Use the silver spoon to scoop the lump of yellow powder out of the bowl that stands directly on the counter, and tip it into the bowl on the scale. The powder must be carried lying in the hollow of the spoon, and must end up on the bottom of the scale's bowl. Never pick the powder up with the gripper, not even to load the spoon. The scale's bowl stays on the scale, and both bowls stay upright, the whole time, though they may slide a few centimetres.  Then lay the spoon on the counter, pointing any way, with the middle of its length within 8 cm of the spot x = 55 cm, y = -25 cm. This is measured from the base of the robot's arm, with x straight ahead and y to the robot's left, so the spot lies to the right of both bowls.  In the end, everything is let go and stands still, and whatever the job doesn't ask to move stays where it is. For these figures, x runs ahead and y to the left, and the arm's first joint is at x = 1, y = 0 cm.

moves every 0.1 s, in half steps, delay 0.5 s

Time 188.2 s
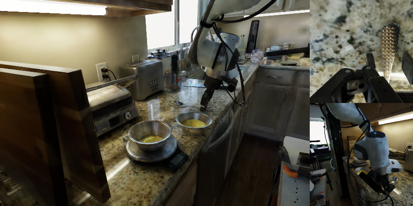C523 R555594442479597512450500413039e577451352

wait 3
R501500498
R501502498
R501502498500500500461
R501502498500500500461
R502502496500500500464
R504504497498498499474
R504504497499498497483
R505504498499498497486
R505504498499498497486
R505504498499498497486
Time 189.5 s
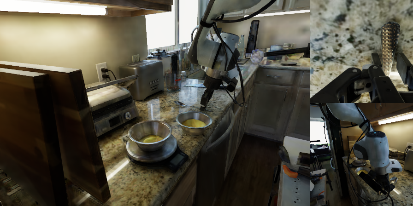C523 R555594442479597512450500414027e577451352

R505504498
R505504498
R504504497
R504504497
R505496498
R505486498
R505464498
R504440500
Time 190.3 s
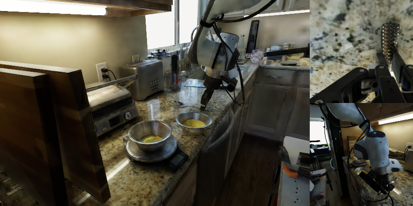C523 R555594442479597512450500413015e577451352

R500410496497504501490
R491386487495504502490
R487372467491504496490
R488366450486506491490
R492372421482508482490
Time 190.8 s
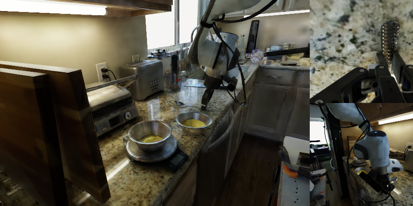C523 R556593443481597512452502412015e577450352

R496378398478508476490
R502388372475510468490
R505394356475512464490
R506400350474512461490
R506404350473512458490
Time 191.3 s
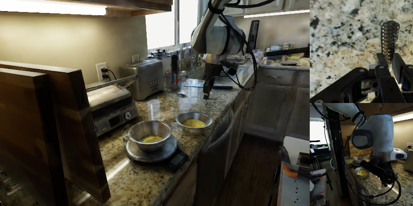C523 R558578442490599509452503412015e584444344

R501410354472510456490
R498414361473510454490
R491428376473508454490
R488440387474508452490
R486458405477508456490
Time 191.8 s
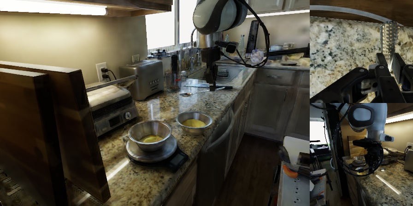C523 R560562423513599495451502413015e597437333

R484472419478508458490
R479482437481508466490
R476486448483508472490
R476486462487508481490
R478484472489508486490
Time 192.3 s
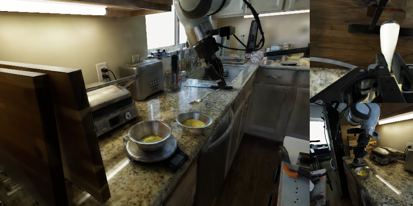C523 R560550395543587475448501415015e598436328

R481480480493508492490
R481478484495508496490
R482476487496506498490
R482476487497506501490
R483476485497506501490
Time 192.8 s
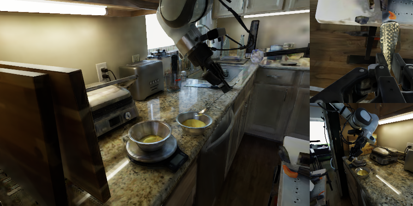C523 R559550385558575468448503415015e589438330

R483478485497506501490
R484480488
R489486490
R495492496
hold
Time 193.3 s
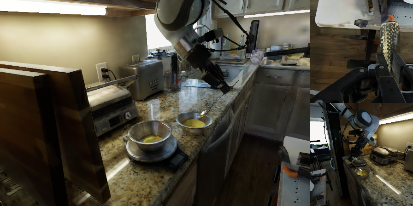C523 R559550384560573467448504415015e586439331

hold
R504500500
R504500500
hold
hold
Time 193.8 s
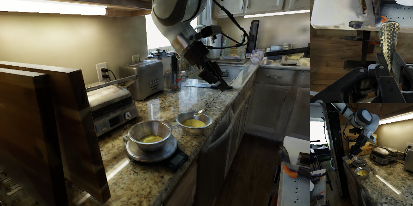C523 R556547383559572464446503416015e586439331

hold
hold
hold
hold
R502502496
R501502498
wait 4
R499510502
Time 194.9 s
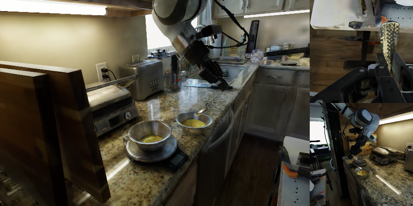C523 R557547383559572464446503416015e587439331

R499520502
R496540503499500497490
R495558506
R491568509497500496490
R491572514498500495490
R492564512498500495490
R494556513
R497546510
R498540508
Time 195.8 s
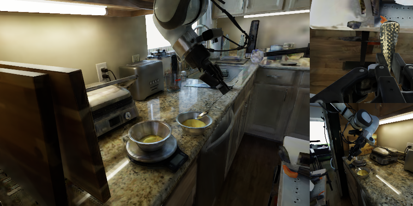C523 R557551382559572463445502416015e585439331

R499536506501498503490
R500536504502498505490
R500536504503498508490
R500536504503498508490
R497530507504500511490
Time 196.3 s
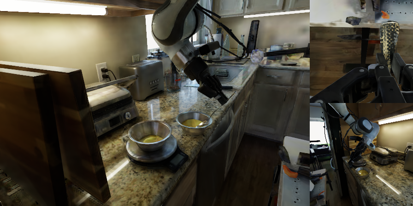C523 R557559381561570463445503417015e579441333

R490526511504500511490
R487524514506500512490
R484520515506500512490
R483520516506500512490
R481518515506500512490
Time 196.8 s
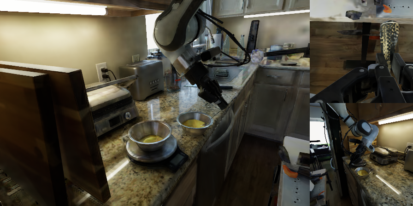C523 R557563381560571464445504416015e579442333

R481518517506500512490
R481518517506500512490
R481518517504500511490
R481518515504500511490
R488516512504500511490
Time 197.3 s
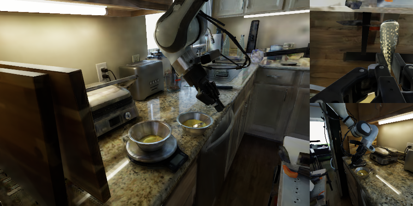C523 R555567383556576467446504416015e579442333

R494514508504500511490
R507514499505500513490
R515514492507500517490
R521514488512500521490
R527512486515500525490
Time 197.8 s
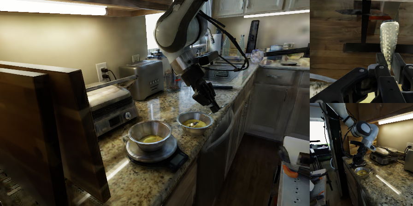C523 R552568385552579469445503416015e579442333

R529508485517500528490
R531506486521500530490
R528502489524498534490
R524498492526498534490
R519490493525498536490
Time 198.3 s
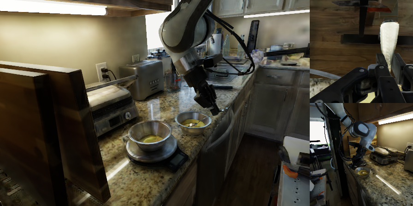C523 R552571384546584471445502417015e584440332

R515482496525500536490
R513472502524500534490
R512466503523500531490
R508464506520500527490
R506464510519500525490
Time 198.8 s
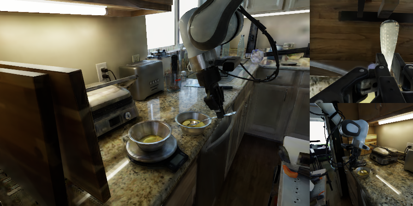C523 R556573382530594481445501417015e601435326

R505472513515500519490
R503478517514500513490
R504488520510498507490
R506494520510498503490
R506500520509498500490
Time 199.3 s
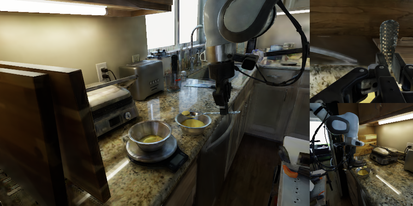C523 R557568380511599491444499417015e620435319

R508502520507498499490
R508502520507500499490
R507500521507500499490
R507500517507500499490
R504500511
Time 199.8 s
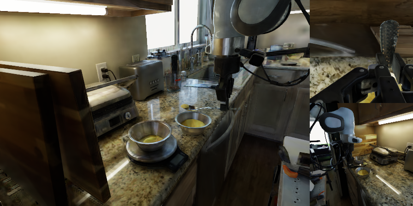C523 R556565380504600495444498417015e628437314

R500500504
hold
hold
hold
hold
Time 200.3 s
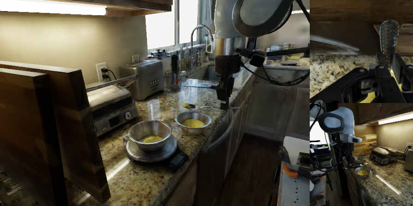C523 R557565382504600497444500417015e628437314

hold
hold
R491498491498502499490
R481494480498504499490
R454486453497510496490
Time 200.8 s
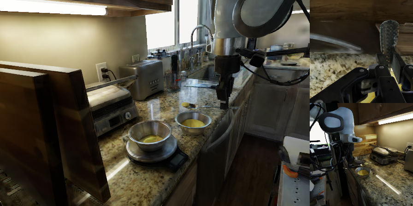C523 R557565382504600498444501417015e628437313

R431478427495514497490
R405474399493518497490
R391474381491520496490
R378476370491524496490
R371480367490526493490
R366486369490528493490
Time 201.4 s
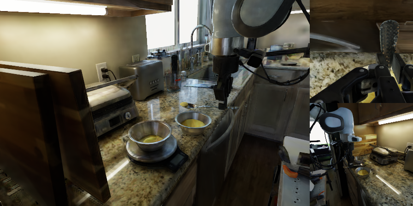C523 R554564380505600500442502419015e627436313

R362490372489528490490
R373498390485524486490
R384504409481520484490
R410514448475514479490
R432520476472510475490
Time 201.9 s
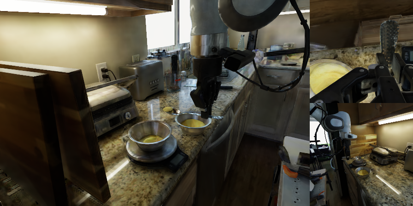C523 R536561361504600498433502426015e624436313

R450516498466506470490
R458510509462502468490
R462494515457498466490
R465482518454498467490
R465472518454496467490
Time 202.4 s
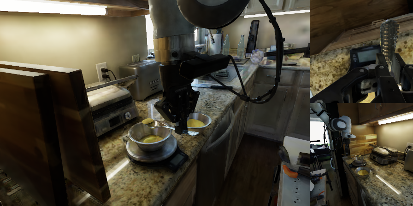C523 R514561342509599490423501437015e606434316

R465466517453496469490
R466462515456496472490
R467458513458498473490
R467456513458498476490
R467452513458498476490
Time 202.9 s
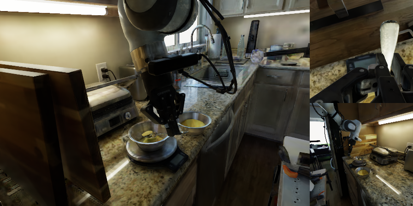C523 R510563344527592471421504439015e586438323

R467452513459496478490
R467454513461496479490
R471456510465496481490
R475456506466498484490
R487456496471498486490
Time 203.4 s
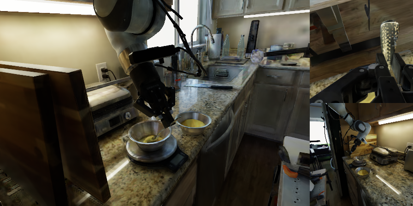C523 R508558347543576452421506439015e569445330

R497454488474498490490
R514454471485498499490
R524454458494496508490
R538464445508496520490
R549474435521496530490
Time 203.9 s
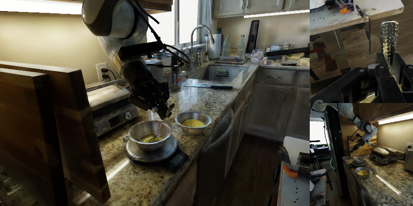C523 R506553350553560440422506438015e559454337

R554490435535496539490
R558500435542496542490
R555506442544498541490
R550512446546498542490
R540510457544500541490
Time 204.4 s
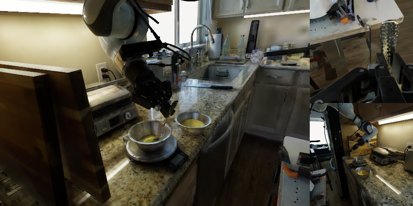C523 R509551348553559439422506438015e561453336

R533506465543500540490
R519494474537500538490
R509482482533498533490
R497474488524498525490
R490472493515498519490
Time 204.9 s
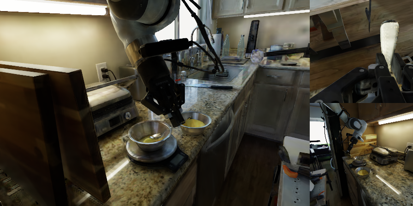C523 R514555342539581457422504438015e580439325

R490478493508500511490
R495486493504500506490
R497490492
R500492491
R501490489
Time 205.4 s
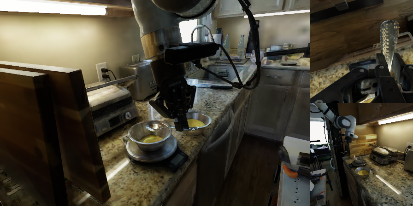C523 R515557339520596479422503438015e600434317

R501490489
R500490491
R501492494
R504494497
R504498500
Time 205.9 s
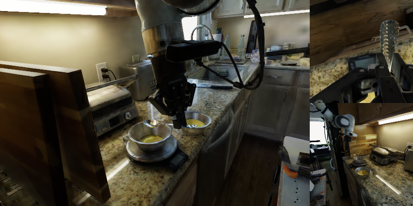C523 R514555340516597482421502438015e603434316

R504500502
hold
hold
hold
hold
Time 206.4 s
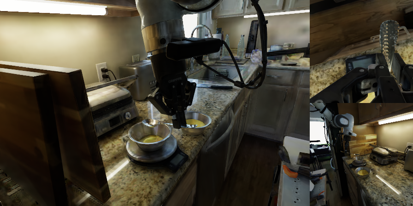C523 R514554338515597483422501438015e605434316

hold
R504504515
R509506533
R520514574503500504490
R530522608505498504490
R537530640505498507490
R540534657507496508490
R539538663506496510490
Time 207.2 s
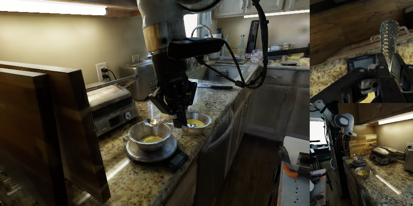C523 R514554339515597483421501438015e605434316

R539540663509496509490
R539540663509496509490
R537540664509496509490
R535538668510494507490
R533538671510494507490
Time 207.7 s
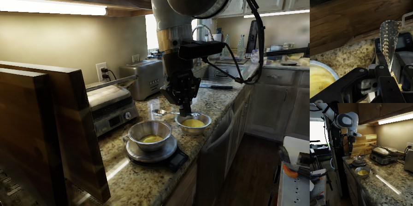C523 R521557360513598486420502440015e605434319

R533538676510494507490
R532540678508496506490
R530540677508496506490
R529542676507496508490
R523554660511496510490
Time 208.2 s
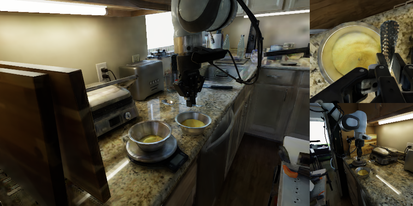C523 R530563388506599492420500440015e601435324

R520564643513496511490
R509586602517496515490
R502604570521496517490
R497608539521496517490
R496606518519498516490
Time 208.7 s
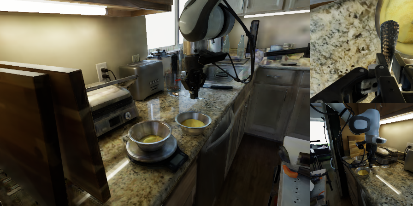C523 R539568418502600498420501439015e591438334

R499584506513498511490
R502562505508498506490
R504540506505498504490
R503526508505498504490
R503516508503498504490
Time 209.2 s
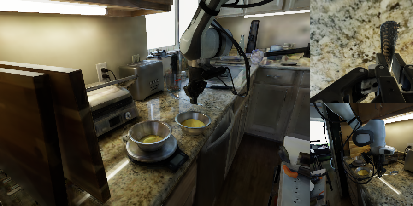C523 R541580433494599508421501439015e582444343

R504514506
R502510505
R501510507
R501510507
R501510507
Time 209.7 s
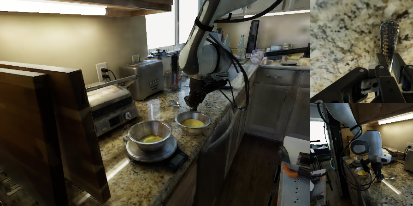C523 R541592432491599513421501439015e577448347

R504510506
R502508505
R501504503
hold
hold
hold
